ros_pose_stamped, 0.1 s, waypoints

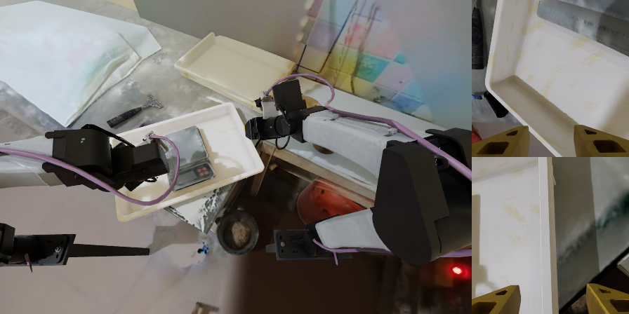R 341 -251 98, 45 44 -78, 31 -89 -32, 43. L 212 93 140, 56 23 -80, -58 -59 -57, 29. Camera -21 -177 615, 46 -1 -89, -2 -100 0
right_pose: {position: {x: 0.3414, y: -0.2512, z: 0.0975}, orientation: {x: -0.937, y: -0.110, z: -0.262, w: 0.204}}
right_gripper: {position: 0.0433}
left_pose: {position: {x: 0.2118, y: 0.0934, z: 0.1396}, orientation: {x: -0.864, y: 0.392, z: -0.217, w: 0.232}}
left_gripper: {position: 0.0289}

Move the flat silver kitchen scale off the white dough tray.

right_pose: {position: {x: 0.3411, y: -0.2455, z: 0.0978}, orientation: {x: -0.934, y: -0.112, z: -0.263, w: 0.213}}
right_gripper: {position: 0.0422}
left_pose: {position: {x: 0.2031, y: 0.0405, z: 0.1152}, orientation: {x: -0.815, y: 0.451, z: -0.212, w: 0.296}}
left_gripper: {position: 0.0277}
